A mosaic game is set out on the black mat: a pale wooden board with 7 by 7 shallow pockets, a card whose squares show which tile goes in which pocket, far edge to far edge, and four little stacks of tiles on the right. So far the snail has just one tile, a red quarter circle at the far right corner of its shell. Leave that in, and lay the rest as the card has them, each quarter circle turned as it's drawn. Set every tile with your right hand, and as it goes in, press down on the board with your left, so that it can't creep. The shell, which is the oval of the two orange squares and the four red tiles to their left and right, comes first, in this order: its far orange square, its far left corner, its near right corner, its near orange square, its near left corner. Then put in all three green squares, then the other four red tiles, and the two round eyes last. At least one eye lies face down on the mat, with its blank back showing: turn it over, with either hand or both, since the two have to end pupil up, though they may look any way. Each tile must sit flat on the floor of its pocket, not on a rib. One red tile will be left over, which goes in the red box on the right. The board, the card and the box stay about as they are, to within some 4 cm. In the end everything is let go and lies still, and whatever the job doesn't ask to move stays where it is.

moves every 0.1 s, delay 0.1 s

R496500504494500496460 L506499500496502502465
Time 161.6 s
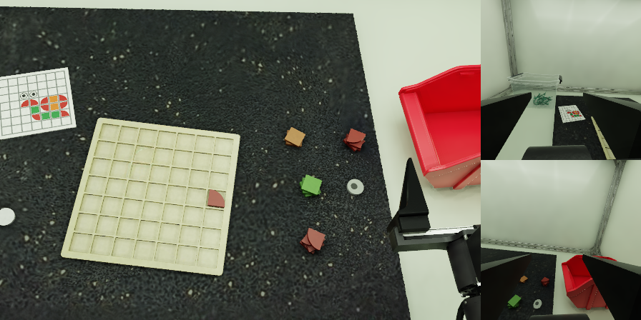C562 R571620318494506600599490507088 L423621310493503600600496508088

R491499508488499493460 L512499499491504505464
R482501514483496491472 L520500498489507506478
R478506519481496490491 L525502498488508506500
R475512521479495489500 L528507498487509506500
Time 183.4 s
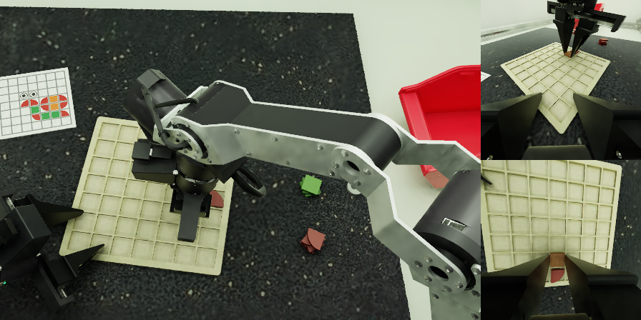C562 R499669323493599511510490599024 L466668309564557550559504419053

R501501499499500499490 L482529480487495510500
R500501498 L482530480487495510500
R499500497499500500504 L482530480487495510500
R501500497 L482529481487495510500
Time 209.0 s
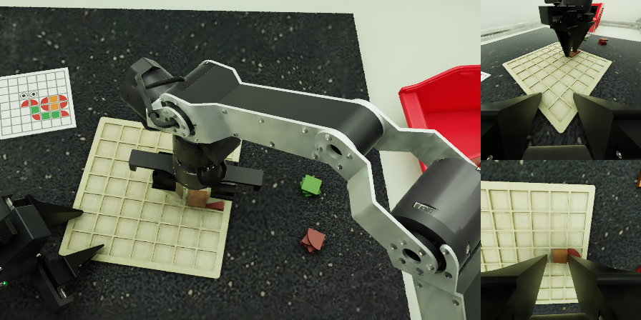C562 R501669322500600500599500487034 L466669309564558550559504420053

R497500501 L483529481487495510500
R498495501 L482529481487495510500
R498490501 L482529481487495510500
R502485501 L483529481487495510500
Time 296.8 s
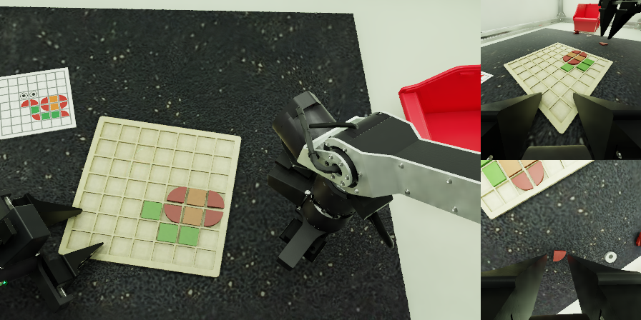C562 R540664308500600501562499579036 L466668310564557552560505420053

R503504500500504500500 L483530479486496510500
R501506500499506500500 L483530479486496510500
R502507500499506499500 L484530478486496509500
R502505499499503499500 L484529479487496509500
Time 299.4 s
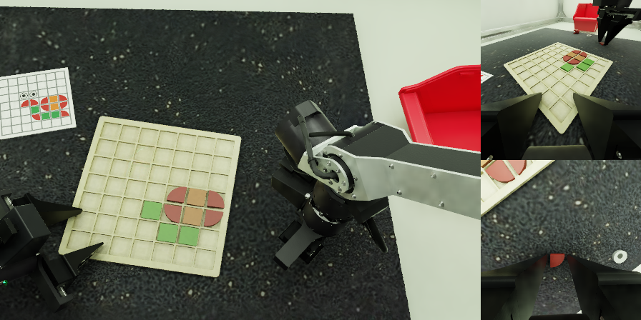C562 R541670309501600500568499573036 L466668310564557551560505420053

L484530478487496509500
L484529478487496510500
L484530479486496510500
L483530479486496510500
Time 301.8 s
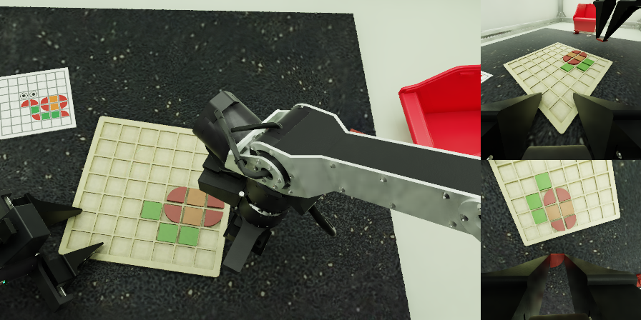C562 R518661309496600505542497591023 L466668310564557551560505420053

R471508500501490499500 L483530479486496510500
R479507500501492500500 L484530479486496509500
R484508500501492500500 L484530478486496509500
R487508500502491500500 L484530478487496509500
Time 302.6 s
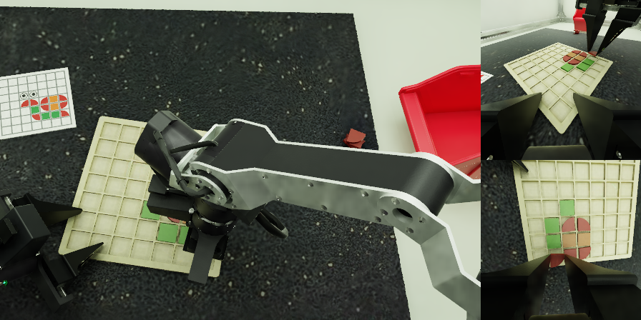C562 R505666309496600508521493598023 L466668310564557552560505420053

R497506500502493500500 L484530478486496509500
R498506499502493500500 L484530478486496509500
R501506497500496500500 L484530479486496509500
R502505496 L484529479486496509500
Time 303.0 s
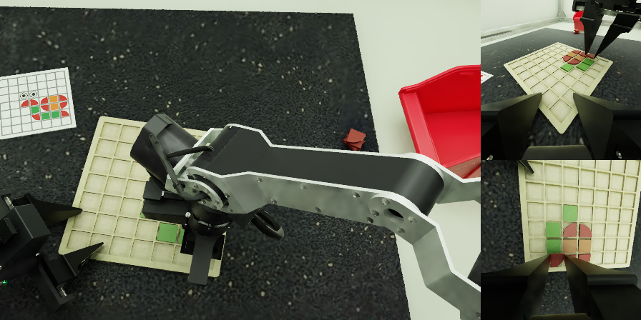C562 R503667309494599510513491599023 L466668310564557552560505420053

R502503497 L484530478486496509500
R501501498 L483530478486496510500
L484530479486496510500
L484530478486496510500
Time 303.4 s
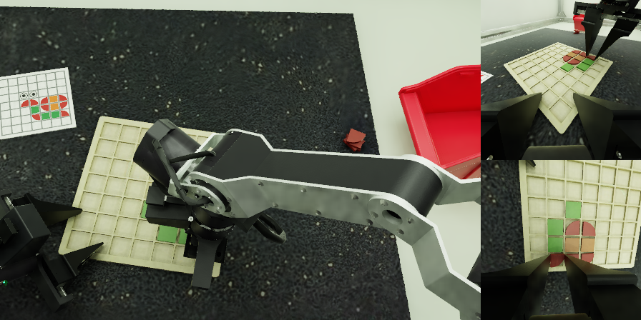C562 R504669309494599509513491599023 L466668310564557551560505420053

L484530478487496509500
L484530478487496509500
L484530478486496510500
L484530478486496510500
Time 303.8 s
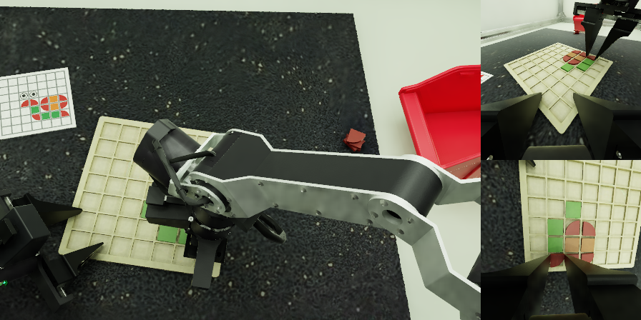C562 R504669309494599509513491599023 L466668310564557552560505420053

L484530478486496510500
L484530478486496509500
L483530479486496509500
R500500498 L484530478486496509500
R500499496 L484530478486496510500
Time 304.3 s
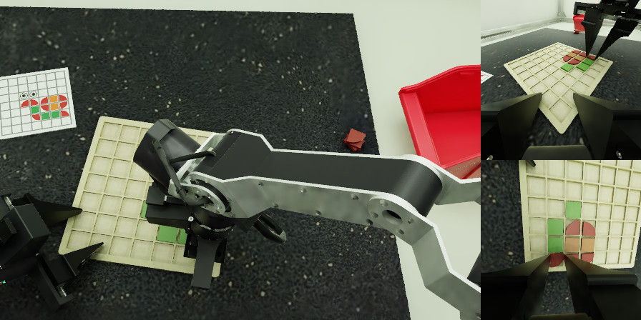C562 R504669309494599509513491599023 L466668310564557551560505420053

R501499495 L484529478486496510500
R502500497 L484530478486496510500
R502500499 L484530478487496509500
R501501499 L484530478487496509500
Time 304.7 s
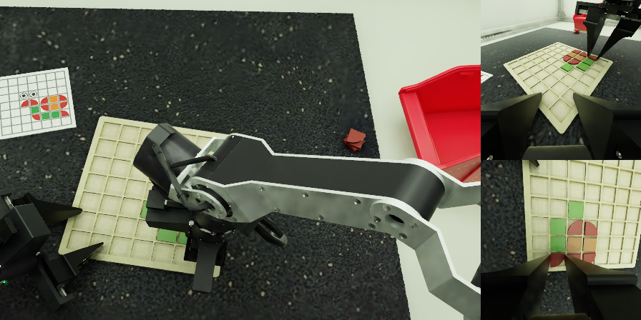C562 R504669308494599510512491599023 L466668310564557551560505420053

L484530478486496509500
L484530479486496509500
L484530478486496509500
L484530478486496509500
L484530478486496509500
L484530478486496510500
L484530479486496510500
L484530478486496509500
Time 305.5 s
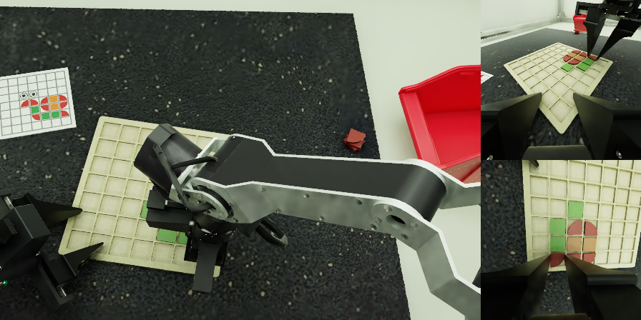C562 R504669308494599510512491599023 L466668310564557552560505420053

R500500500500500499509 L484530478486496509500
L484530478486496509500
R500500500500500500514 L484530478486496509500
R500500500500500500507 L484530479486496509500
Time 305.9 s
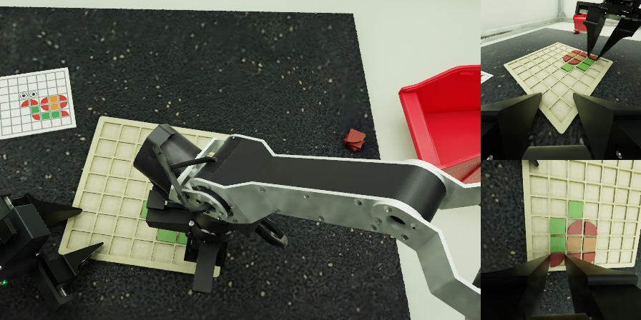C562 R505669308494599510512491599026 L466668310564557552560505420053

L484530478486496509500
R499500502 L484530478486496509500
R499500502 L484530478486496510500
L484530479486496510500
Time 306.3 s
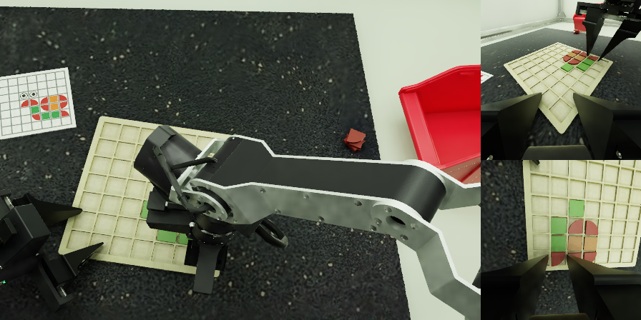C562 R505669307495599510512491599031 L466668310564557552560505420053

L484530478486496509500
R500494501 L484530478486496509500
R500488500 L484529479486496509500
R509485507500502500500 L484530478486496509500
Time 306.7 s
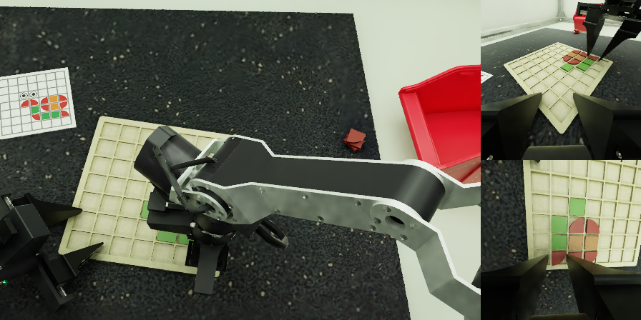C562 R505669307496600509512492599031 L466668310564557551560505420053

R516484516500504501500 L484530478486496509500
R525486523499505501500 L484530479487496509500
R529489525499505501500 L484530478486496509500
R531490525500505501500 L484530478486496510500
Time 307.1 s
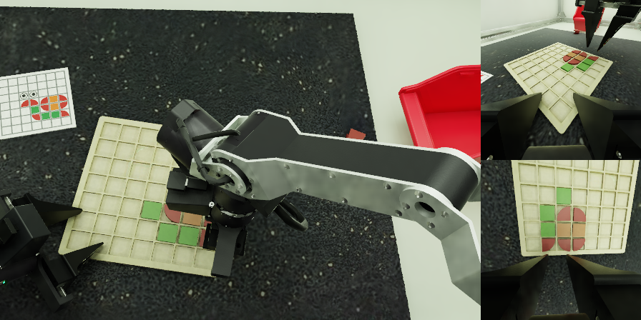C562 R512665312497600507515493599031 L466668310564557552560505420053

R520492516500503501500 L484530478486496510500
R521493516499503501505 L484530478486496510500
R525494519499503500505 L484530478486496510500
R532494525500505500500 L484530478486496509500
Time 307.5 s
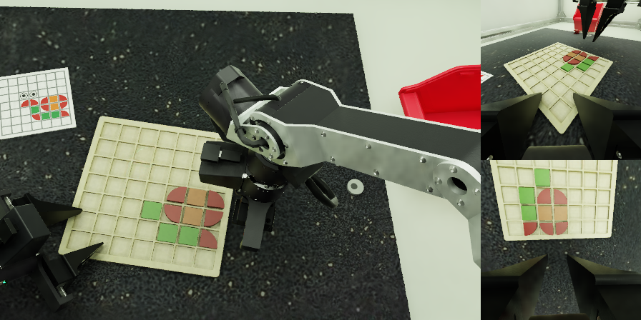C562 R521663319497600506518495598034 L466668310564557552560505420053

R521495517500504500500 L484530478486496509500
R521495517499504500500 L484530478486496509500
R525495520 L484530478486496509500
R532496525500504501500 L484530478486496509500
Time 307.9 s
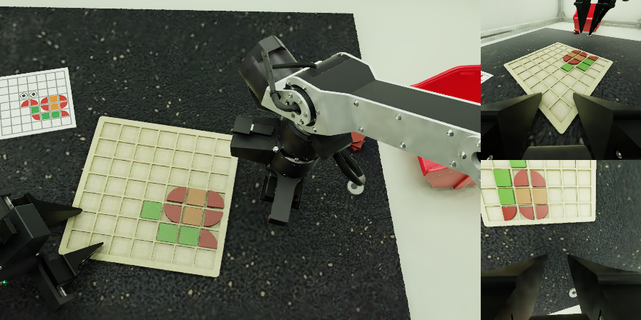C562 R530661326498600505522495597035 L466668310564557552560505420053

R522498516499504500500 L484530478486496509500
R522499516499504500500 L484530478486496509500
R525499519499503500500 L484530479486496509500
R533499524499505500500 L484530479486496509500
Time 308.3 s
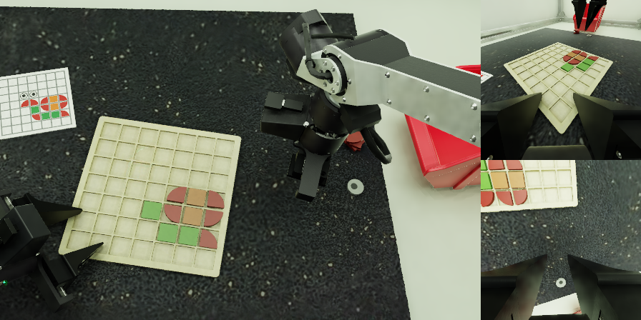C562 R539660333498600505525496597035 L466668310564557552560505420053

R522499517499504500500 L484530478486496509500
R522501517499504500500 L484530478487496510500
R523502517 L484530478487496510500
R526502519499503500500 L484530479486496510500
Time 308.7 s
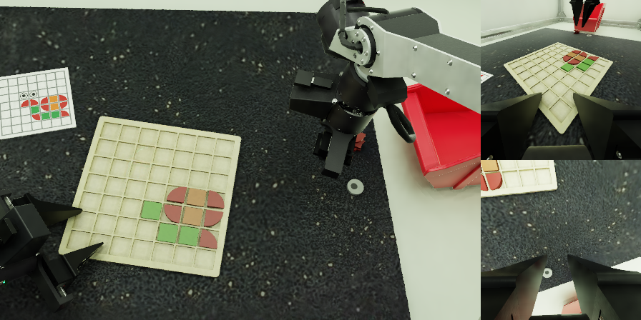C562 R548660341499600504529497596035 L466668310564557551560505420053

R521501515498504500500 L483530479486495509500
R516502512499503500500 L483530478486496509500
R513503510499503500500 L484529478486496509500
R511503508 L484530478487496510500
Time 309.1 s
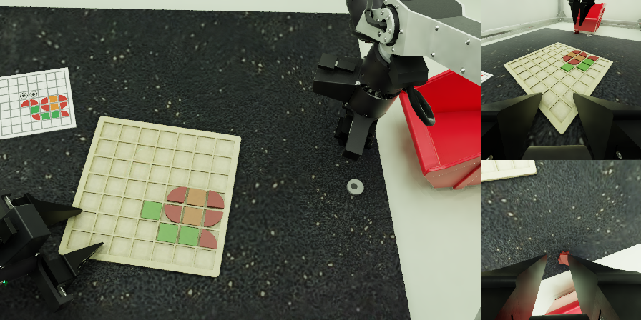C562 R555660346500600502533498594035 L466668310564557551560505420053

R509502507499502500500 L484530478487496510500
R508501506 L484530479487496510500
R507501505 L483530479486496510500
R504504503500502499500 L483530479486496510500
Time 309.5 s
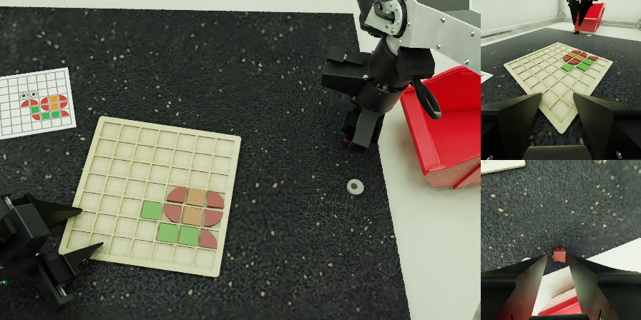C562 R558661349500600501535499594035 L466668310564557551560505420053

R502506501499503499500 L484530478486496510500
R500507500 L484529478487496509500
R500504501 L484530478487496509500
L484529478487496509500
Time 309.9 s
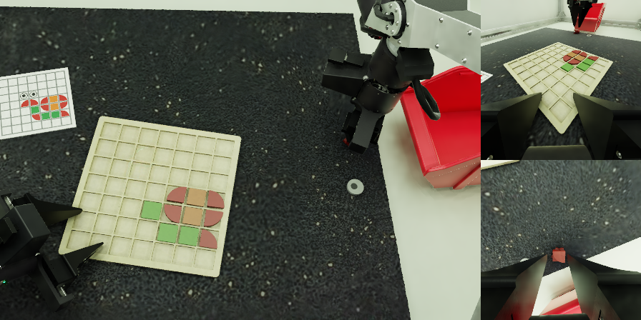C562 R559663349500600500537500593035 L466668310564557551560505420053

L484530478486496510500
L484530479486496510500
L484530479486496510500
L484530478486496509500
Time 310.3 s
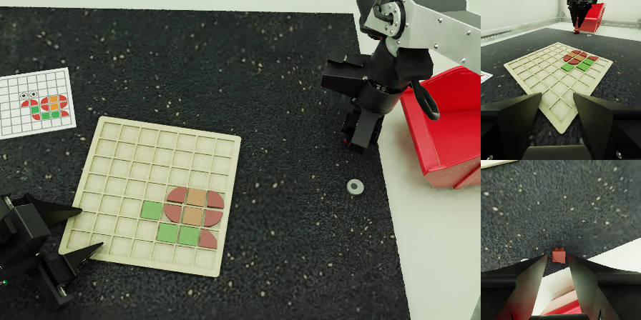C562 R559663349500600499537500593035 L466668310564557552560505420053

L484530478486496509500
L484530478486496509500
R501503500 L484530478486496509500
R502506500 L484529479487496509500
R502508500 L484530478486496509500
R502507499 L484530478486496509500
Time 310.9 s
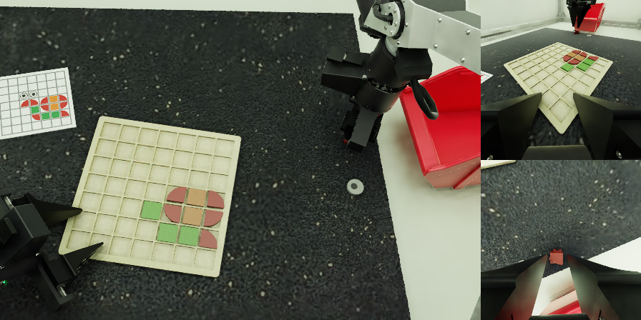C562 R559663350500600501537499593035 L466668310564557551560505420053

R502508498 L484529478487496509500
R502509498 L484530478486496509500
R502506497 L484530479486496509500
R502504497 L484530478486496509500
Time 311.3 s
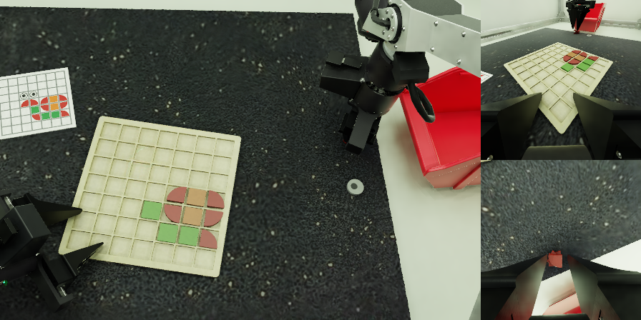C562 R559666350500600501537499593035 L466668310564557552560505420053

R501501498 L484530478486496510500
R501501498 L484529479487496510500
R501501498 L484530478486496509500
R501501498 L484530478486496509500
L484529478487496509500
L484530478487496509500
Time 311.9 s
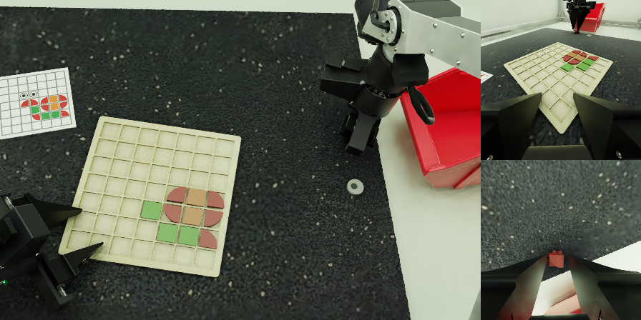C562 R559666350500600500537500593035 L466668310564557552560505420053

L484530478486496509500
L484530478486496510500
L484530478486496510500
R500500500500500500481 L484530478486496509500
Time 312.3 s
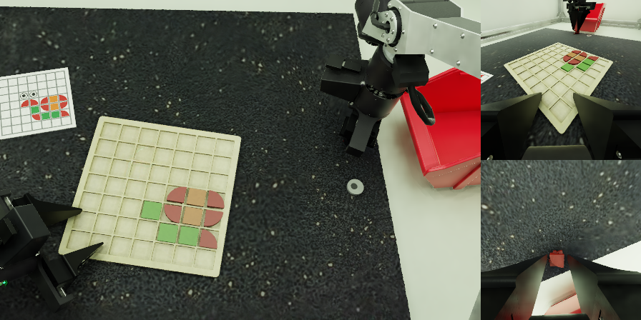C562 R559666349500600500537500593035 L466668310564557552560506420053

R500500500500500500481 L484530478486496509500
R500500500500500500489 L484530478486496509500
R500500500500500500494 L484530478486496509500
R500500500500500500494 L484530478486496509500
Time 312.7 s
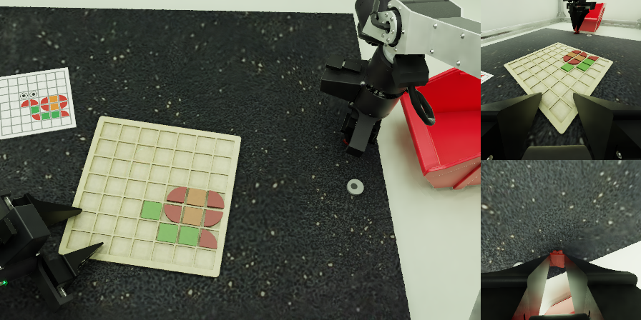C562 R559666349500600500537500593023 L466668310564557552560506420053

R500500500500500500494 L484530479486496509500
R500494500500500500504 L484530478486496509500
R500488500 L484530478486496509500
R490487496500506501500 L484530478486496509500
R479487494502513501500 L484530478486496509500
R469490489502514501500 L484530478486496510500
R463492485502512501500 L484530478486496509500
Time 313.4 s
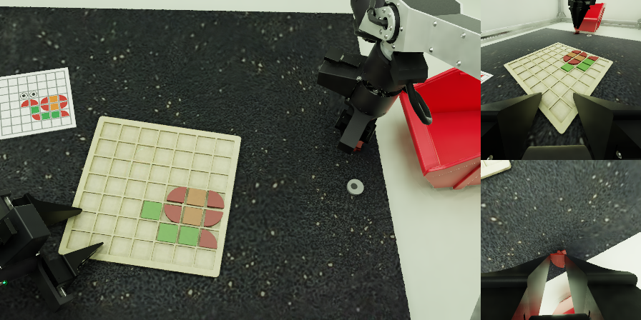C562 R556663347500600500550500587023 L466668310564557552560505420053

R464494485501510501500 L484530478486496509500
R463495485501510501500 L484530478486496509500
R463496485501512501500 L484530478486496509500
R464497484501511501500 L484530478486496509500
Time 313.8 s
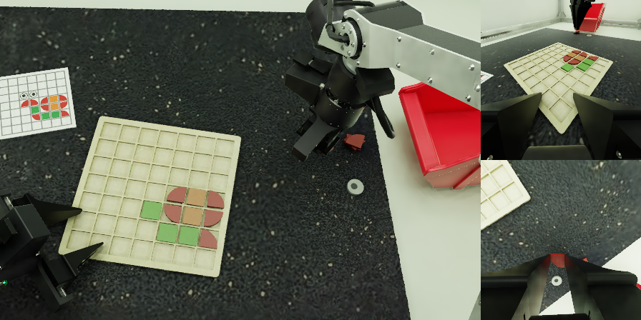C562 R543661341499600501565500576023 L466668310564557552560506420053

R463497484501510502500 L484530479486496509500
R462498484501511502500 L484530478486496509500
R464498484501510501500 L484530478486496510500
R464499484501510501500 L484530478486496510500
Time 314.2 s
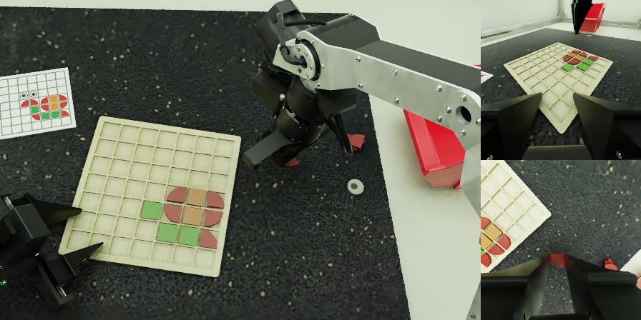C562 R530661335498600502578500562023 L466668310564557552560505420053

R463500484501511502500 L484530478486496509500
R464500485501510501500 L484530478486496509500
R464501484501510501500 L484530478486496509500
R463502484500511501500 L484530478486496509500
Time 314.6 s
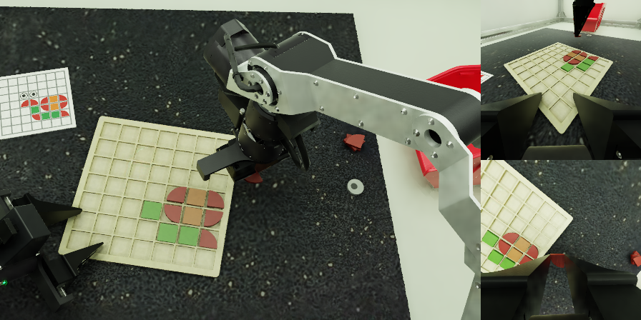C562 R518661329496600504588501547023 L466668310564557552560506420053

R464503485500510501500 L484530478486496509500
R464504485500511501500 L484530478486496509500
R463504484500512501500 L484530478486496509500
R464504484501510501500 L484530479486496509500
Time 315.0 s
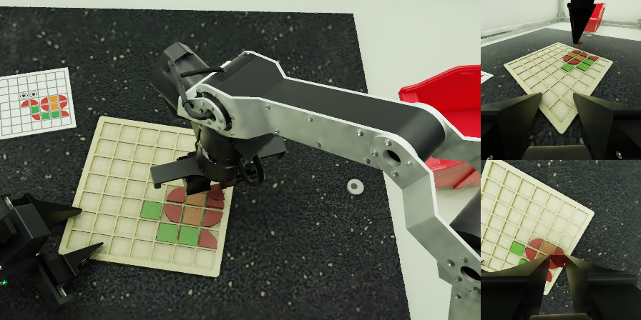C562 R505662322496600504595503530023 L466668310564557552560505420053

R464506484501510501500 L484530478486496509500
R466507485500511502500 L484530478486496509500
R470507487500509501500 L484530478486496509500
R479505491500506501500 L484530478486496509500
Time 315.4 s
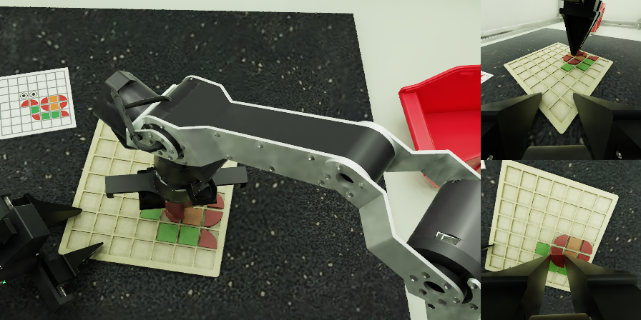C562 R493664317494600506599505513023 L466668310564557552560505420053

R482505493500507501500 L484530479486496510500
R485505494500509501500 L484530478486496510500
R485505494500508501500 L484530478486496509500
R488504494500506501500 L484530478486496509500
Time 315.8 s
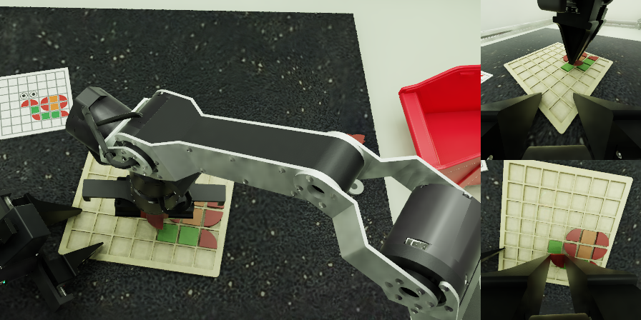C562 R487665314494600506600506501023 L466668310564557552560505420053

R491503496501504501500 L484530478486496509500
R495504498501505501500 L484530478486496509500
R497506499500508501500 L484530478486496509500
R499507499500507500500 L484529479486496509500
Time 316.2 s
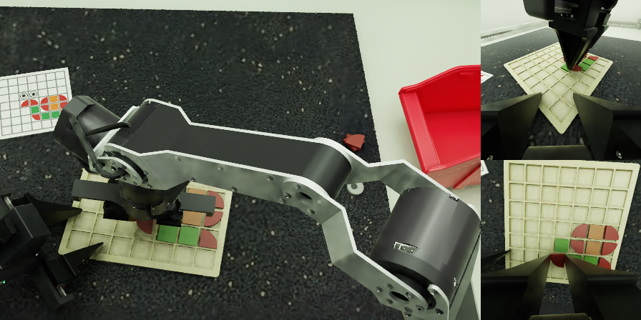C562 R484666313492599507599509493023 L466668310564557552560505420053

R501508497500503499500 L484529478486496509500
R502507495 L484530478486496509500
R501504496 L484530478487496510500
R500502497 L484530478487496510500
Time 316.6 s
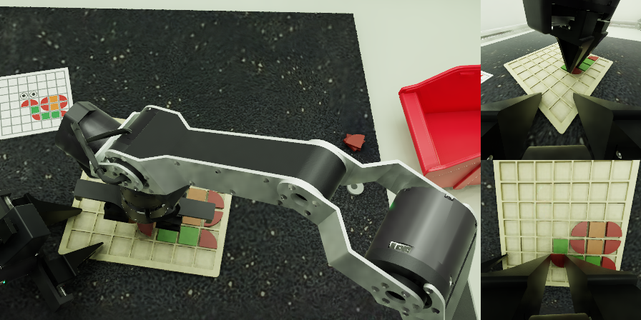C562 R484668313492599508599508488023 L466668310564557552560505420053

L484530479486496509500
L483530479486496509500
L484529478486496509500
L484530478487496510500
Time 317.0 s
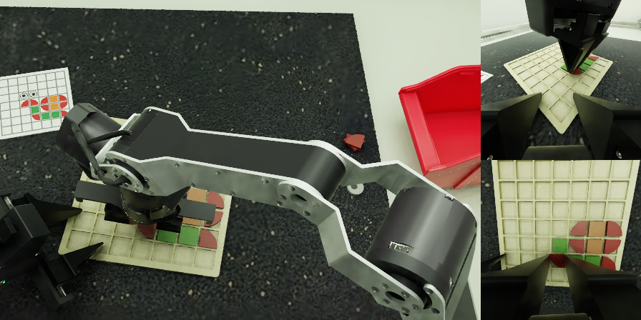C562 R484669313493599508599508488023 L466668310564557551560505420053

L484530478487496510500
L484529479487496510500
L483529479487496510500
L483530479486496510500
R502500499 L484530478486496509500
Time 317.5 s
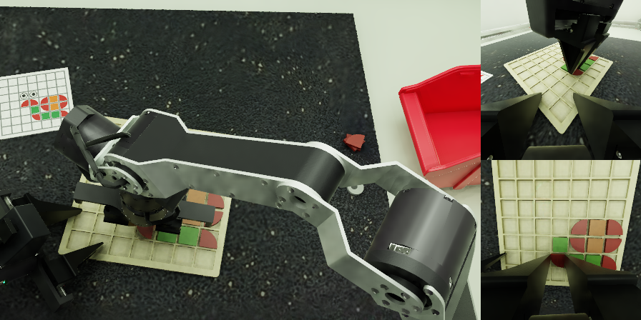C562 R484669312493599508599508488023 L466668310564557551560505420053

R504500498 L484530478487496509500
R504500498 L484529478487496509500
R503500498 L484530478486496510500
R502500498 L484530478486496510500
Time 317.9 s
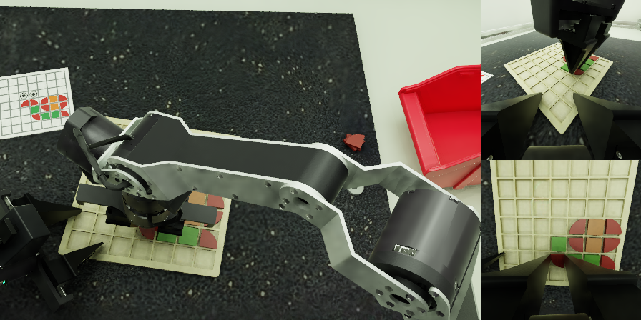C562 R485669312492599508599509488023 L466668310564557552560505420053

R502501498 L484530478486496510500
L484530478486496509500
L484530479486496509500
L484530478486496509500
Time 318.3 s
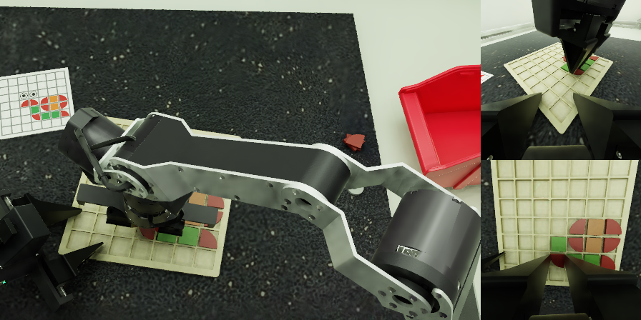C562 R485669312492599508599509488023 L466668310564557552560505420053

L484530478486496509500
L484530478486496509500
L484529479486496509500
L484530478486496509500
L484530478486496509500
R500500500499500500509 L484530478486496509500
L484529478486496509500
R500500501500500500514 L484530478486496510500
R500500501500500500507 L484530478486496509500
L484530478486496509500
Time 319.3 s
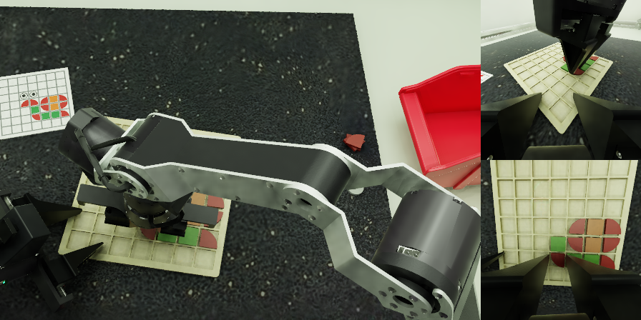C562 R485669312492599509599509488030 L466668310564557552560505420053

L484530478486496509500
L484530478486496509500
L484529478486496509500
L484530478486496509500
R500494500 L484530478486496509500
R500488500 L484530478486496509500
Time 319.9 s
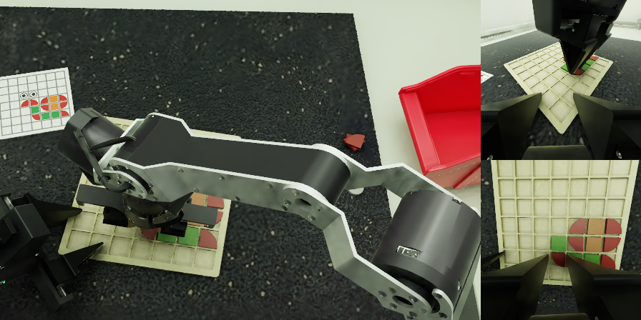C562 R485669312492599508599509489030 L466668310564557552560505420053

R510487504500494499500 L484530478486496509500
R516487512501487501500 L484530478486496509500
R525486519502487502500 L484530478486496509500
R531487520502489501500 L484529478487496509500
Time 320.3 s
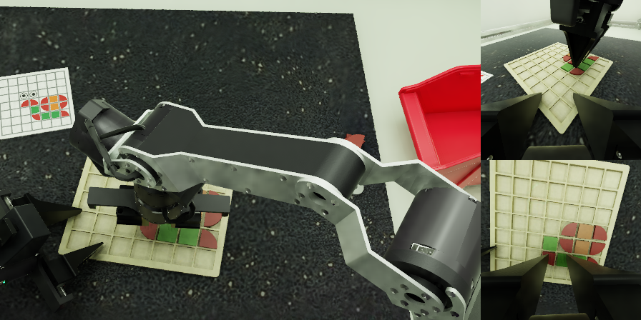C562 R491666313496600506600504502030 L466668310564557552560505420053

R530488518502490501500 L484530478486496509500
R530489518501490502500 L484530478486496509500
R531490518501489501500 L484530478486496509500
R531491519502490501500 L484530478486496509500
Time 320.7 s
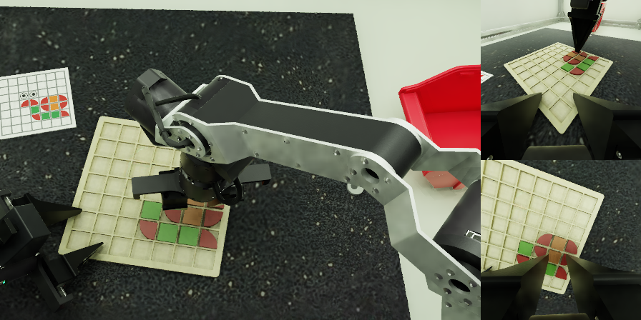C562 R504664319497600505598502520030 L466668310564557552560505420053

R531492519502490501505 L484530478486496509500
R532492520502489501505 L484529478486496509500
R532493520501490501500 L484529479486496509500
R532493519501490501500 L484530478486496509500
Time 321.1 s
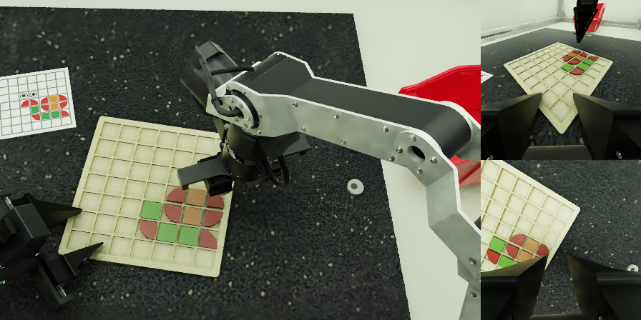C562 R516663325498600504593501537034 L466668310564557552560505420053

R533494519502490501500 L484530478486496510500
R532494519502490501500 L484530478487496510500
R532495519502490501500 L484530478487496509500
R533495520502490501500 L484529479486496509500
